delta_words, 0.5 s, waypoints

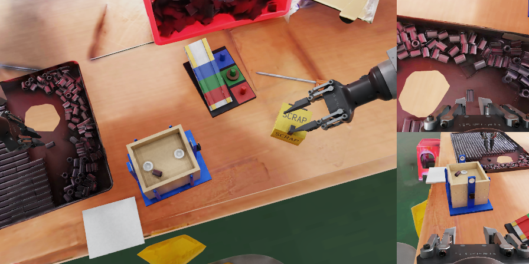R 202 670 278, -80 58 -18, -22 1 98, 42. L -389 775 270, 20 97 13, 52 1 -86, 21. Camera 837, 0 94 35, 100 0 0

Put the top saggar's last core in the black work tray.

R left 1 up 2 tipaway 0 L right 119 up 81 near 39 cw 20 tipleft 4 open 1
